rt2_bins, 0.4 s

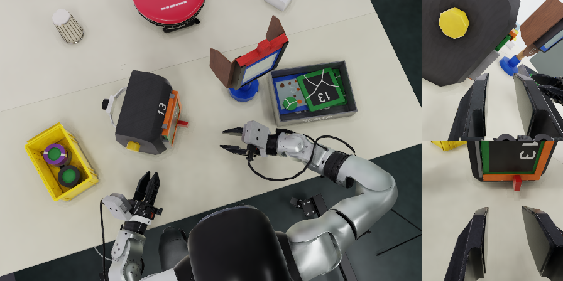R 274 -73 94, 44 84 -32, 89 -46 1, 30. L 232 118 117, 85 -52 -6, -36 -67 65, 23. Camera 81 20 955, 23 -7 -97, -28 -96 0

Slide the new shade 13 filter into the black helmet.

0 128 128 128 128 128 128 162 128 128 128 128 128 128 181
